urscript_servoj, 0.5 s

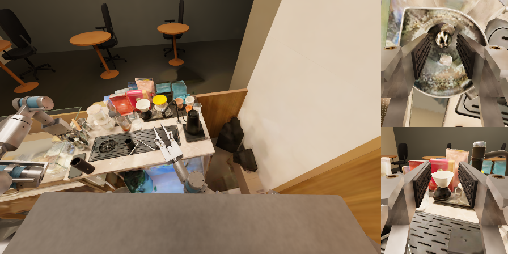R joints 117 -103 -150 -73 -61 32 76, 489 176 230, 87 50 0, 50 -87 0, 34. L joints -121 -53 99 -61 -33 85 -17, 507 738 57, 12 7 -99, 47 -88 0, 33. Torso joints 127. Base. Camera 55 1 781, 62 0 -78, 1 -100 0
servoj([2.0408, -1.7899, -2.6185, -1.2823, -1.0601, 0.5645, 1.3267]) # right
rq_move(163) # right
servoj([-2.1195, -0.9307, 1.7195, -1.0566, -0.5745, 1.4819, -0.2990]) # left
rq_move(166) # left
set_torso([0.127])
set_base([0.000, 0.000, 0.0000])

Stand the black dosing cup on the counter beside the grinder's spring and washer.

rq_move(160) # right
servoj([-2.1147, -0.9213, 1.7111, -1.0842, -0.5771, 1.5060, -0.3004]) # left
rq_move(168) # left
set_base([0.000, 0.000, 0.0001])
